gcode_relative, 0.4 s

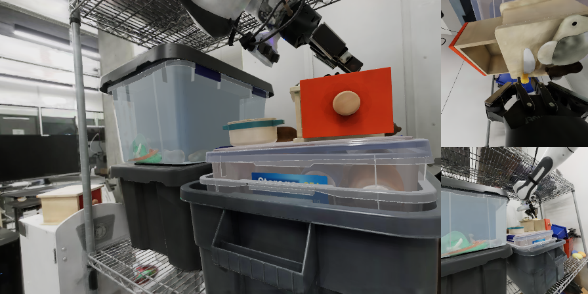R 760 -176 390, 19 -64 -75, 97 22 6, 33. Camera 273 -242 260, 77 64 -2, 64 -77 -6

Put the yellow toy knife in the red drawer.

G91 G1 X-0.2 Y0.4 Z-3.3 A-0.1 B-0.1 C0.0 S33.5
